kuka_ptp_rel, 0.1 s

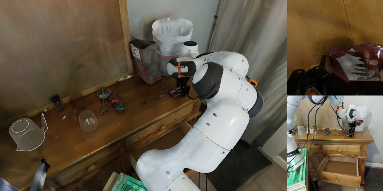R joints -26 44 44 -98 -38 128 -95, 656 140 8, 1 1 -100, -77 -64 -1, 87. Camera -198 -13 860, 62 30 -73, 42 -91 -1

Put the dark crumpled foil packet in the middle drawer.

GRIP(87.8)
